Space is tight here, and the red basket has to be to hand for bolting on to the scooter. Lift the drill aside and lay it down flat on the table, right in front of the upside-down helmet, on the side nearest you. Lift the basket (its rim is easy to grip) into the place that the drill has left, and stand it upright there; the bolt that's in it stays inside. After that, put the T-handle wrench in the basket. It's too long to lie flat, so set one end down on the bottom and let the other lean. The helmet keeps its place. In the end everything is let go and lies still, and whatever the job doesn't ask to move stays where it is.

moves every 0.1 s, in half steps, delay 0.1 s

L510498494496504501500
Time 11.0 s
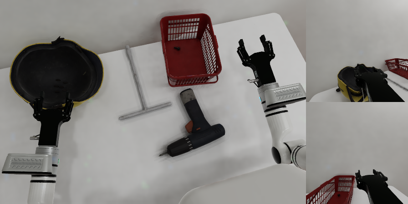C568 R571657363477486596597500523062e587620264 L433660320500496600599511501062e449619212

L522498489492508500500
L545500473479516502500
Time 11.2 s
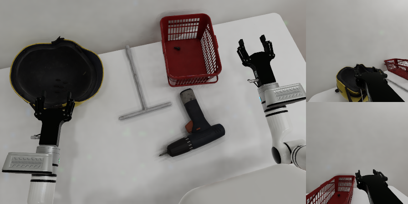C568 R571657363477486596597500523062e587620264 L434659319502498600599511498062e448619208

L567502463470522504500
L593508449464532509500
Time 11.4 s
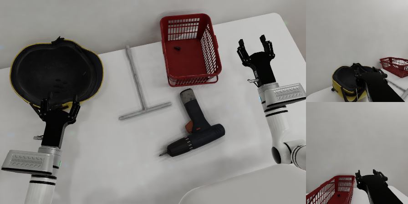C568 R571657363477486596597500523062e587620264 L440659317509506599599510491062e446617199

L609518444459540511500
L617530448460544518500
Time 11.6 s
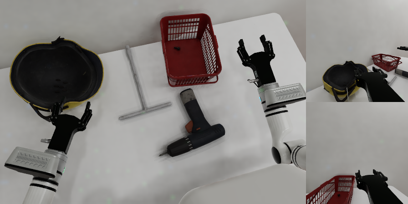C568 R571657363477486596597500523062e587620264 L451660312521519596597510477062e441613191

L615540451464544523500
L618546458468546524500
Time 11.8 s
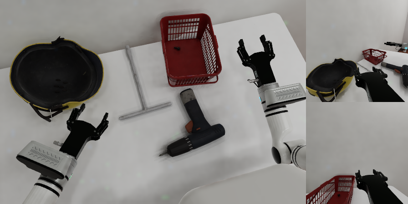C568 R571657363477486596597500523062e587620264 L463664307533534588591511461062e432606189

L619548463471546523500
L617548467471546523500
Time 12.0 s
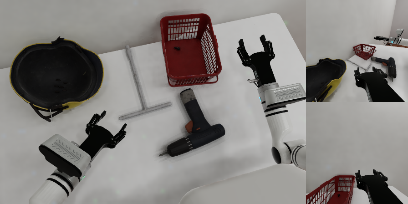C568 R571657363477486596597500523062e587620264 L476669302544547577583512446062e423601197

L617546467471546521500
L617544468473546522500
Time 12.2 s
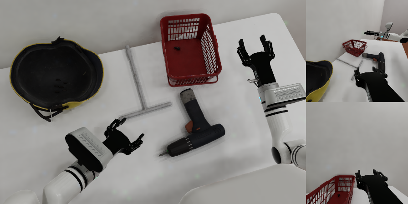C568 R571657363477486596597500523062e587620264 L489675298551558563573510432062e418596211

L617544468473546523500
L605536473476542518500
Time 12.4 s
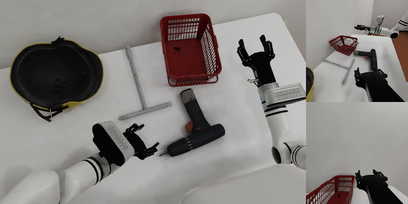C568 R571657363477486596597500523062e587620264 L500680294555568548560507421062e419590230

L591530480481536515500
L560524486487524511500
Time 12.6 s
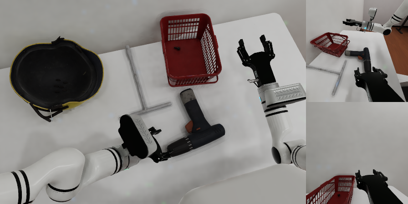C568 R571657363477486596597500523062e587620264 L510683291557575534548504412062e425585247

L547516488486512504500e548494545
L525508492491504502500
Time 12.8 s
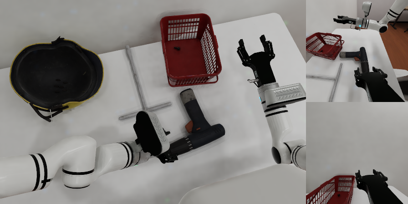C568 R571657363477486596597500523062e587620264 L515685290556578528541503409062e431583253

L511502497
hold
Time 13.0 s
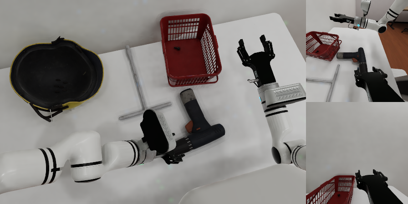C568 R571657363477486596597500523062e587620264 L517686289557579525540500408062e433583255

hold
hold
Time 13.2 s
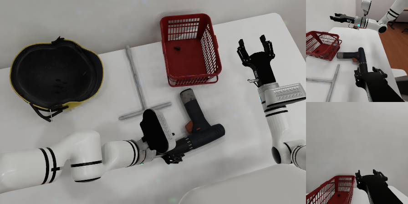C568 R571657363477486596597500523062e587620264 L517686289557579525540500408062e433583255

hold
L505510504
L513518506
L528536510
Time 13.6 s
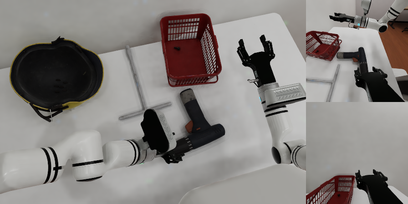C568 R571657363477486596597500523062e587620264 L518687290556579525540501408062e435584256

L540552513
L544556512
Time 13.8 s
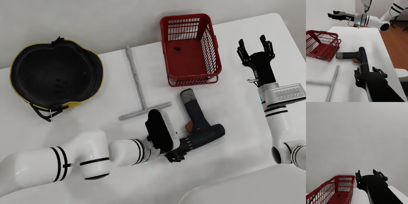C568 R571657363477486596597500523062e587620264 L520691292556579526539502408062e438587256

L544554512
L533538509495498496500
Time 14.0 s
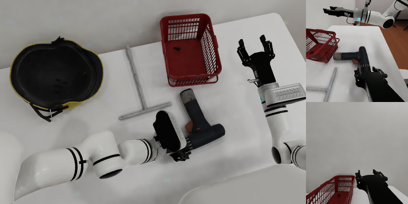C568 R571657363477486596597500523062e587620264 L524697293555579526539503408062e443592256

L524526505495498496500
L509512505495498496460e497548458
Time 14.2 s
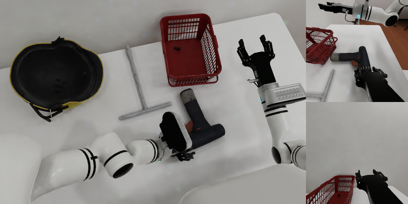C568 R571657363477486596597500523062e587620264 L527701294555579526539503408062e447596255

L504504501495498496460e488544453
L497502495491492495460
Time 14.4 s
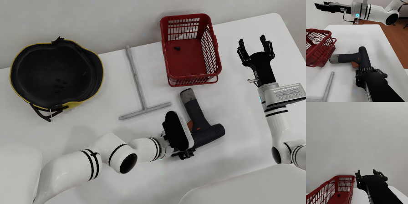C568 R571657363477486596597500523062e587620264 L528701295556579525538503407049e448599253

L499502498498498499460
L499502498498498499460
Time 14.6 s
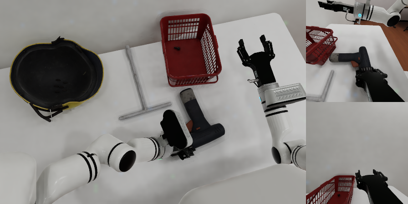C568 R571657363477486596597500523062e587620264 L528701295556579525539501408048e447601250

L499502498498498499460
L499492487
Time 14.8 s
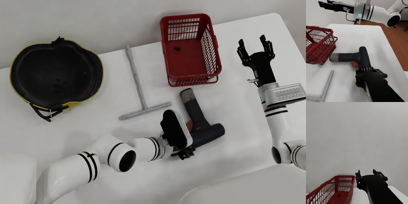C568 R571657363477486596597500523062e587620264 L528701295556579525540501408048e447601251

L500482477
L501452473504506501490
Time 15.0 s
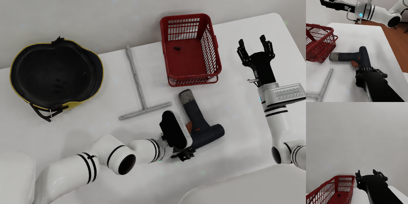C568 R571657363477486596597500523062e587620264 L528701292556580524542498409048e446600251

L505426476506506500490e447506458
L505430491507504498490e459508461
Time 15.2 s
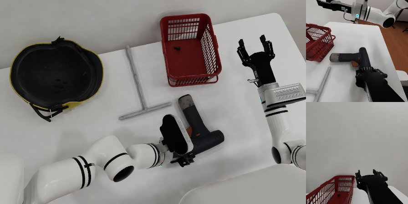C568 R571657363477486596597500523062e587620264 L527697288555581522540498409048e442600249

L508442502505500495490
L509464507505498495490
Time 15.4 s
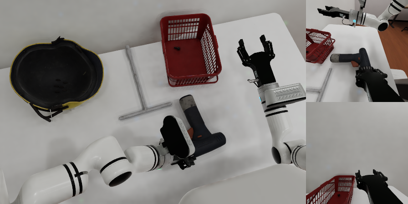C568 R571657363477486596597500523062e587620264 L527692286555581522540499408048e438600245

L511478511505500495490
L513484512504500495490
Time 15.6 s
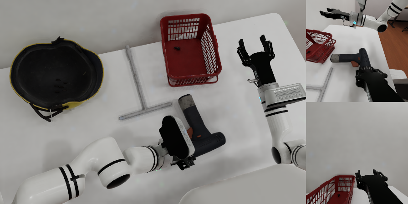C568 R571657363477486596597500523062e587620264 L526690285554581523540499409048e437601244

L513482514505502495490
L513482514505502495490
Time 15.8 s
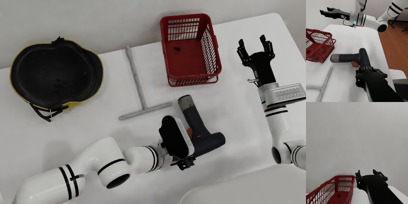C568 R571657363477486596597500523062e587620264 L526690285554581523541498409048e437600244

L515482515505502495490
L512486510
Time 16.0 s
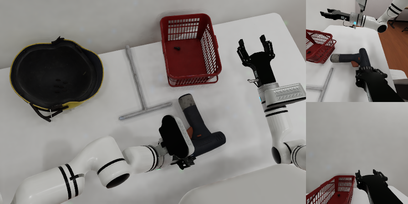C568 R571657363477486596597500523062e587620264 L527690286555580523540499408048e437600244

L507490506
L505494504
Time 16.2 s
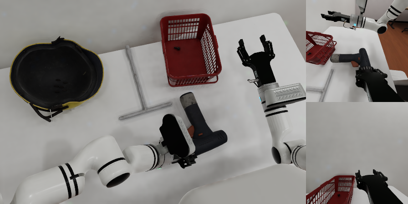C568 R571657363477486596597500523062e587620264 L527689287556580524540500408048e437600245

L501498502
hold
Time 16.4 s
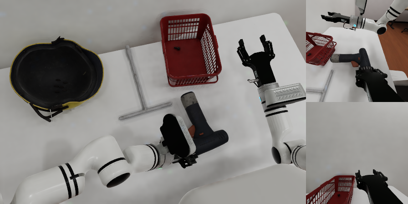C568 R571657363477486596597500523062e587620264 L528688287556579524540500408048e437600245

hold
hold
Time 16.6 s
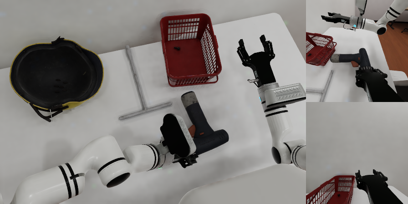C568 R571657363477486596597500523062e587620264 L528688287556579524540500408048e437600245

hold
L485500496
L470502489
L428504474
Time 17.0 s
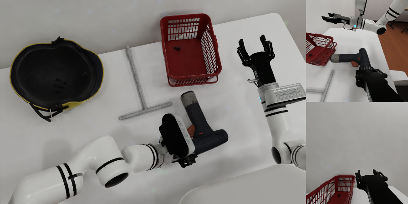C568 R571657363477486596597500523062e587620264 L526688287557579524539500408048e435599244

L397506461
L369508457
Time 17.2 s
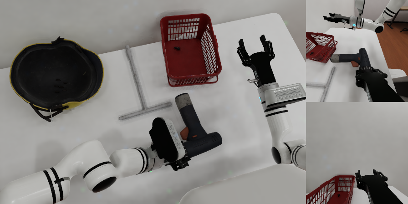C568 R571657363477486596597500523062e587620264 L519688284557578524538501408048e430596242

L361508457e428428467
L360504459e434478396
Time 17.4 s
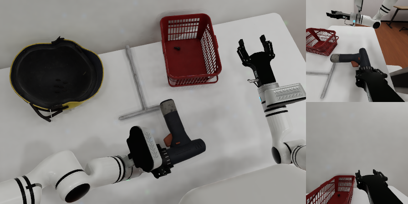C568 R571657363477486596597500523062e587620264 L506689279557579524537501407048e422590239

L360502459494490498490
L350504443491490495490e461514342
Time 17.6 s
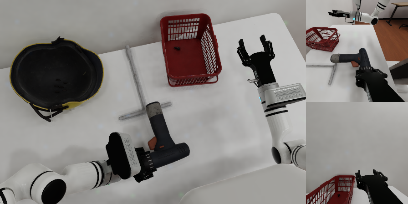C568 R571657363477486596597500523062e587620264 L495688277556579525536504407048e417587230

L346510434490490497490e480504365
L363508434490492497490
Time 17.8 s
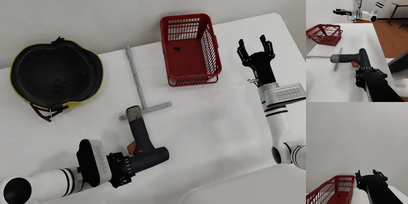C568 R571657363477486596597500523062e587620264 L479689273556579526537504407048e413588216

L374504438493496496490
L392504447493496494490
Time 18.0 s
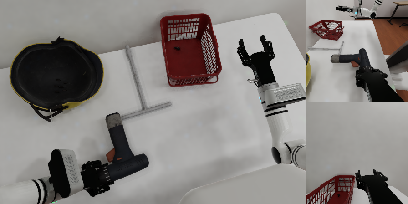C568 R571657363477486596597500523062e587620264 L464690268555580526538504408048e413588207

L411506454493494494490
L457528469493496494490
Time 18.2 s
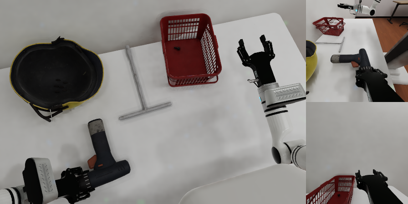C568 R571657363477486596597500523062e587620264 L452691263554580526539503408048e413588204

L490552483496498493490
L515548490498500491490
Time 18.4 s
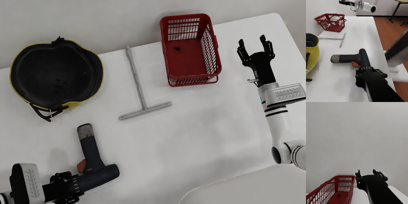C568 R571657363477486596597500523062e587620264 L446695261553581526540503408048e414591205

L521532493496500491490
L515516490495500495490
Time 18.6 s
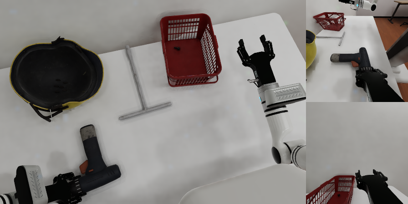C568 R571657363477486596597500523062e587620264 L447700262555580526540502408048e417595207

L513502491
L511500489497502497515
